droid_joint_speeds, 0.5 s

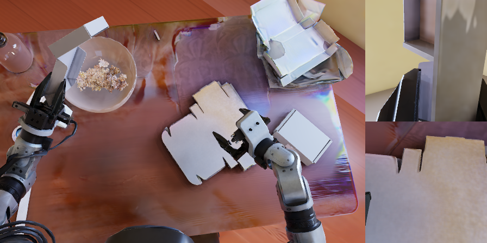R joints -22 -46 2 -13 28 41 37, 320 -155 98, 61 55 -57, 67 -74 0, 81. L joints -50 70 -82 23 96 77 10, 358 212 239, 81 -40 44, 36 92 17, 20. Camera 150 6 858, 22 -6 -97, 3 -100 7

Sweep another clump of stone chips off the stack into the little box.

[0.00, 0.00, 0.00, 0.00, 0.00, 0.00, 0.00, 0.00, -0.27, 0.63, -0.09, -0.72, -0.10, -0.72, 0.17, 0.81]
